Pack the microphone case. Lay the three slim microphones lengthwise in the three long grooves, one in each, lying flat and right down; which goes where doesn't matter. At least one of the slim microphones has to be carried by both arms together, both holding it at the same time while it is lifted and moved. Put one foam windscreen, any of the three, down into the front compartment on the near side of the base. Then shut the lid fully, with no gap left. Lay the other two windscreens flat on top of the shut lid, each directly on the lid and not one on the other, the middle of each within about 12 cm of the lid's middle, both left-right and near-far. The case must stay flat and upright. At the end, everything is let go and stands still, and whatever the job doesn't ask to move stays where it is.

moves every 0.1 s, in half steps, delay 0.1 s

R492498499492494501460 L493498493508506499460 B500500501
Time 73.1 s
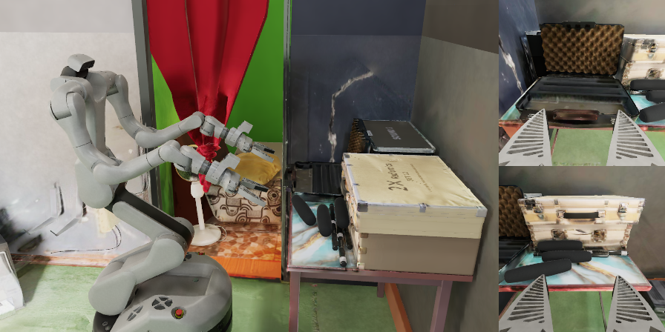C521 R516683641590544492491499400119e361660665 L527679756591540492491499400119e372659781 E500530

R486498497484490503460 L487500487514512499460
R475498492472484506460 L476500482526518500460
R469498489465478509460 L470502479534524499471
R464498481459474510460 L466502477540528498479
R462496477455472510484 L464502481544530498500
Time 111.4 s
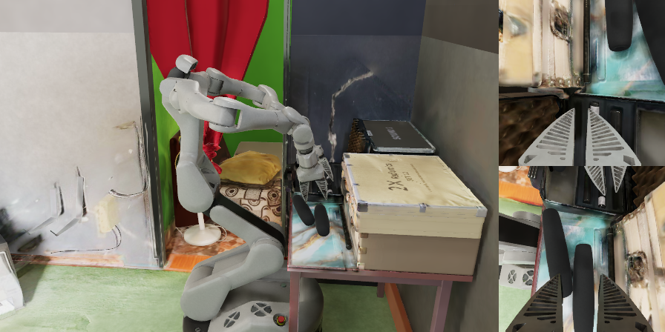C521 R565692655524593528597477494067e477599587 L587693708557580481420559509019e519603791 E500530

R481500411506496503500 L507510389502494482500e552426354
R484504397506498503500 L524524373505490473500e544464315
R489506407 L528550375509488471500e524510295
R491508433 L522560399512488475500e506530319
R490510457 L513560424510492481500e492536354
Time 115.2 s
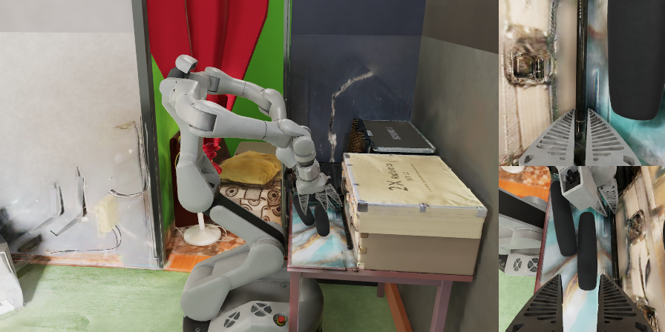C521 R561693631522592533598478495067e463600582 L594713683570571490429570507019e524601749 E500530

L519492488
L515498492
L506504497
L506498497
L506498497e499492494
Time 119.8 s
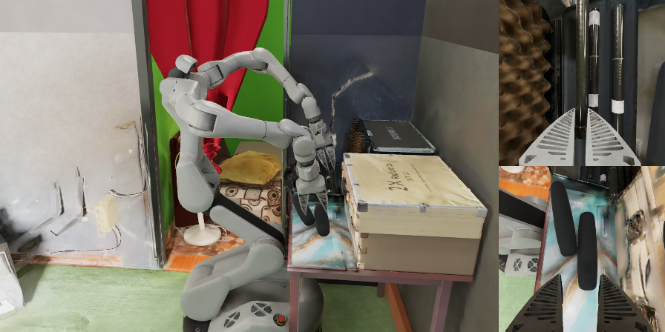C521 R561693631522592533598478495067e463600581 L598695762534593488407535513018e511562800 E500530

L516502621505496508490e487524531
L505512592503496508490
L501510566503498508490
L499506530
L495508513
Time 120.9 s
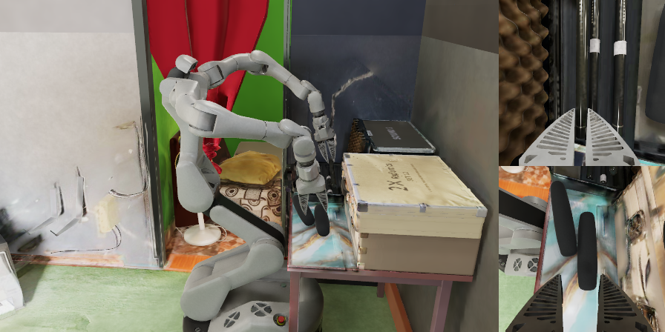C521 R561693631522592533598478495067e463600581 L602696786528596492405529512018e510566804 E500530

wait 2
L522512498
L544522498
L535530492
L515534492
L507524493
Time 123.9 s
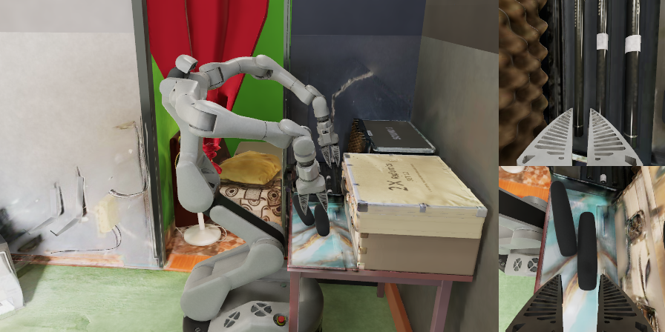C521 R561693631522592533598478495068e463600581 L605700784527596492405527513026e514569800 E500530

L473376472502498496540
L491360453501498492540
L506360441501500488537e459442516
L511362431499500488526e469450507
L512368435499498488510
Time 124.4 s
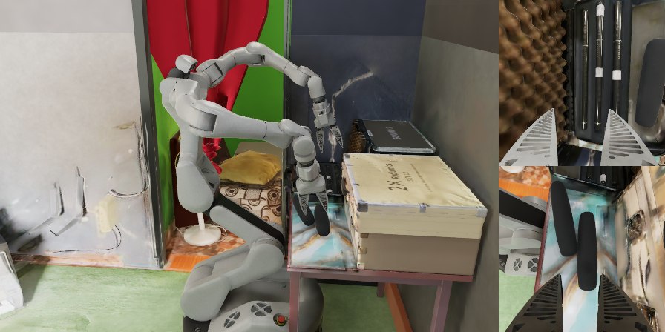C521 R561693631522592533598478495068e463600581 L600672772530595492406531513094e504554804 E500530

L515370432501498490500
L519370428501500490500
L553394426501500490500
L585416427501498492500
L605464440e565518405
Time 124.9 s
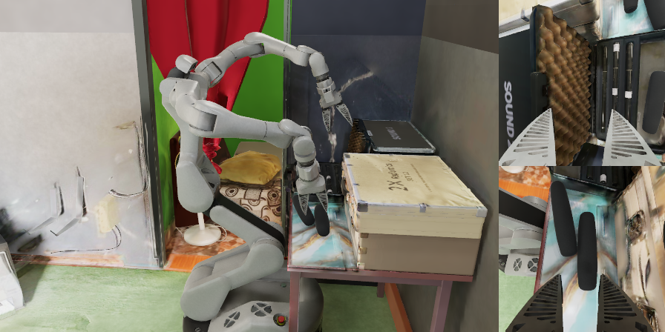C521 R561693631522592533598478496068e463600581 L607642753537592491408538512099e503544796 E500530

L612502449e572546398
L588526473
L562520480
L535506491
L514502499
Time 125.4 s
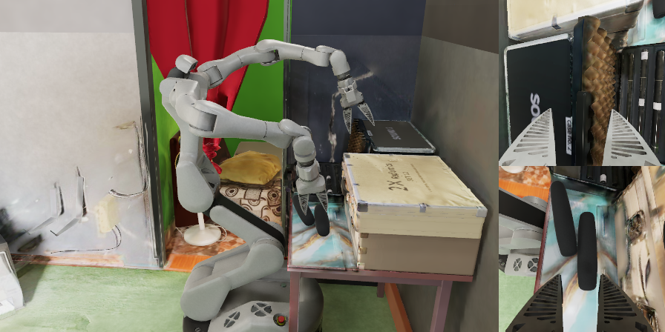C521 R561693631522592533598478496068e463600581 L627641743538592491408539511099e516550776 E500530

L506498503
L507496505
L507496505
L507494505
L502496502
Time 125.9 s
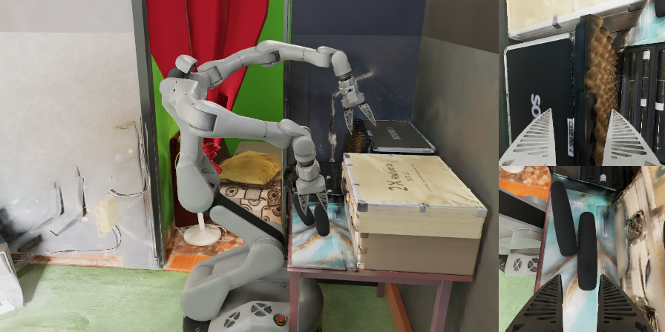C521 R561693631522592533598478496068e463600581 L628641743538592492408539511099e517551774 E500530

hold
hold
L506520497
L512542495500502498500
L506556497
L498558498
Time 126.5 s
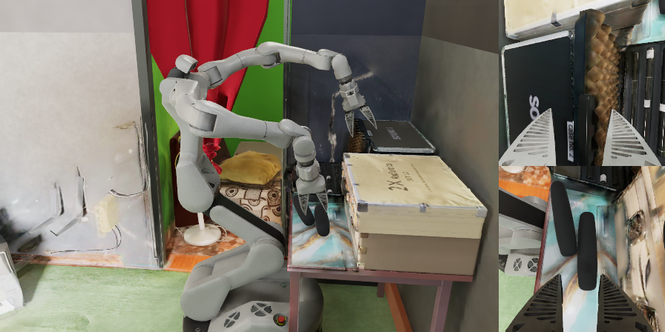C521 R561693631522592533598478496068e463600581 L630646743539592491409540512099e517553775 E500530

L482540504
L471524509500498498500
L461506510499498494491
L455498510499498492491
L431496513497498486495
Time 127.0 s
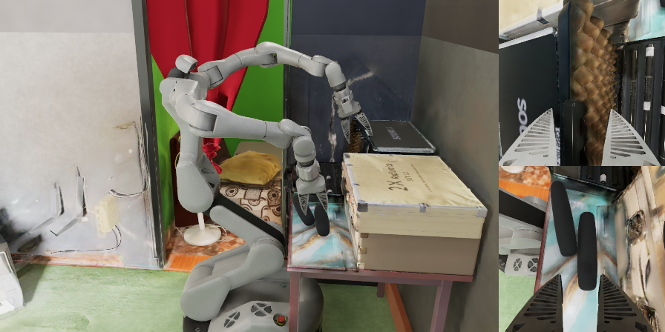C521 R561693631522592533598478496068e463600581 L625651743543590492411544513093e515553784 E500530

L411498515496500478500
L395504516494500477500
L393508517494498477500
L389520519494498477510
L387532519496498478510e446566590
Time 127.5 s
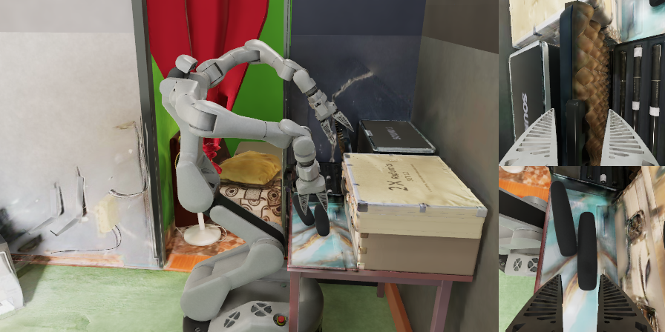C521 R561693631522592533598478495068e463600581 L604651745562578489423563512092e501552807 E500530

L389550519497498486517e459568570
L392566521497498494513
L397582520500498502506
L403594520
L417598514501500508500
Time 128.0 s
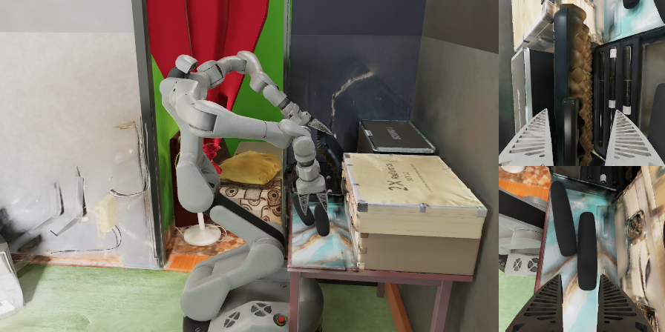C521 R562693631522592533598478495068e463600581 L581662749570570488431572510112e493566821 E500530

L427596511499500508500
L447582509
L455580508501498506500e521520490
L465572507503500508500e527506483
L476558500503502508500
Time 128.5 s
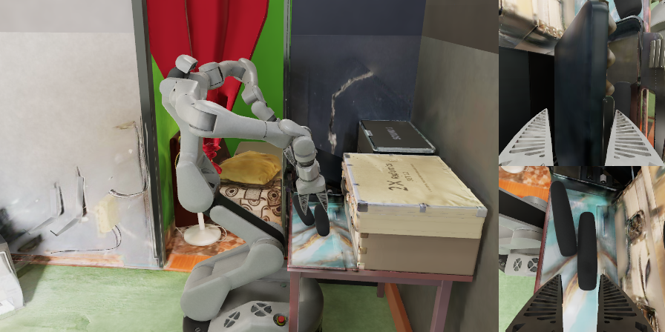C521 R562693631522592533598478495068e463600581 L566684752567574488427568510112e494576822 E500530

L480538500501500508500
L472534503501500512500
L468520503501500510500e505482493
L466510505501500508500e501476494
L488494499
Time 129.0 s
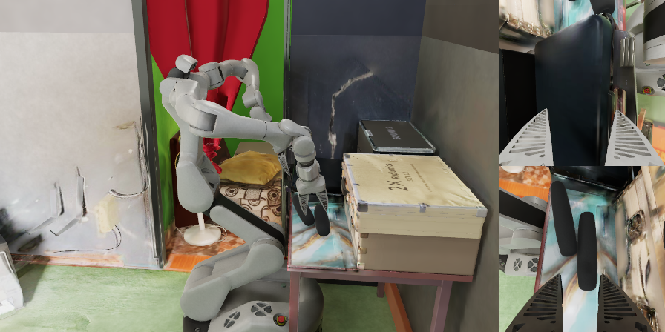C521 R561693631522592533598478495068e463600581 L559693753560579489422561511112e497576820 E500530

L498494496
L496500496
L496502498
L496502498
L496502498
L496502498
L496502498
hold
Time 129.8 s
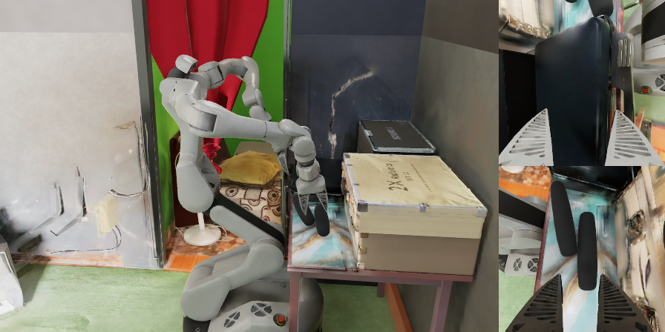C521 R561693631522592533598478495068e463600581 L558692752560579489421561511112e497574820 E500530

hold
hold
R502500500 L490484479498498500500
L482468458
R508506501 L472486420491496515460e551484451
R512510503 L469504388485494530460e565470427
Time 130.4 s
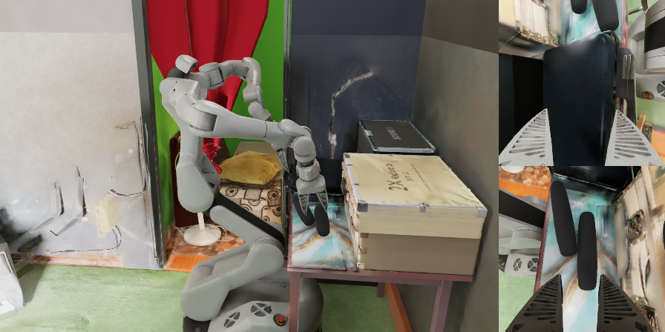C521 R562693631522592533598478495068e463600582 L556687746559580488420560508102e501573817 E500530

R515512505 L490500360477492530478
R517514506 L492504354475490531500
R519516506 L486512357477490532500
R517516506 L488516355477490532500
R513516509 L489536368480494526500
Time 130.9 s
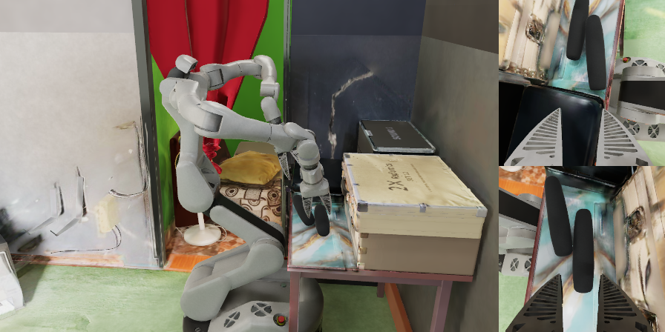C521 R565697632522592533598478496068e467601583 L551688712537590475407535491068e514569799 E500530

R511518509 L493554384484498520500
R509516507 L492554418489500515500
R505512506 L499544444495500507500
R502506504 L501524474
L503508490
